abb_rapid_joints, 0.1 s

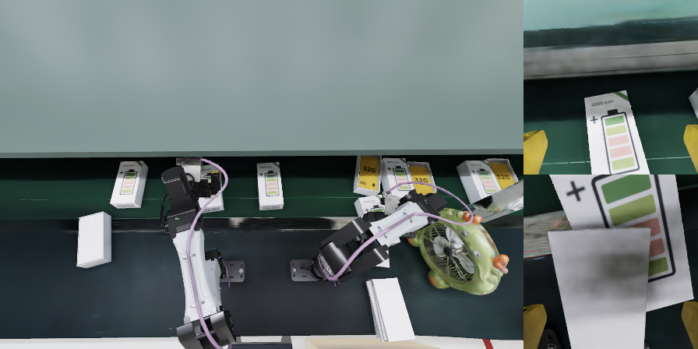R joints -63 78 58 -66 -5 -55, 118 -385 110, 11 -4 -99, -14 -99 2, 93. L joints 18 45 44 -33 15 11, 272 221 223, 84 -1 -55, -2 -100 -1, 94. Camera -104 23 944, 46 -1 -89, -1 -100 0
T_ROB_R: MoveAbsJ [-63.0,78.1,58.5,-65.7,-4.7,-54.8], vmax, fine, tool0;
T_ROB_R: g_MoveTo 93.2;
T_ROB_L: MoveAbsJ [17.6,45.4,43.7,-33.2,15.1,10.9], vmax, fine, tool0;
T_ROB_L: g_MoveTo 94.3;

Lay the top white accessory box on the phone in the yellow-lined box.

T_ROB_R: MoveAbsJ [-63.2,77.1,56.9,-65.9,-5.9,-55.4], vmax, fine, tool0;
T_ROB_R: g_MoveTo 94.1;
T_ROB_L: g_MoveTo 94.4;
